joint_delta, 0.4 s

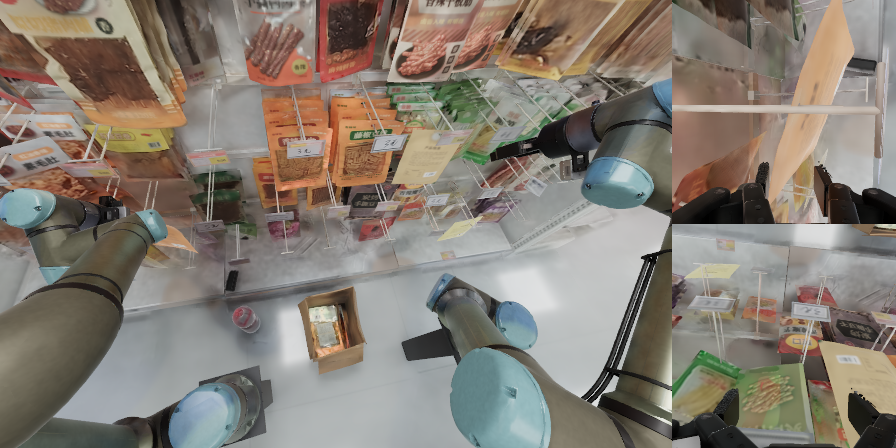R joints 45 -128 111 -96 -70 -42, 374 -420 854, 50 0 -87, -3 100 -2, 87. L joints 104 -77 117 -153 -97 -73, 547 609 557, 40 -2 -91, -91 7 -40, 40. Camera 24 160 1314, 45 -20 -87, -25 -96 9

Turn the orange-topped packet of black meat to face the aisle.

L502496505500498501478
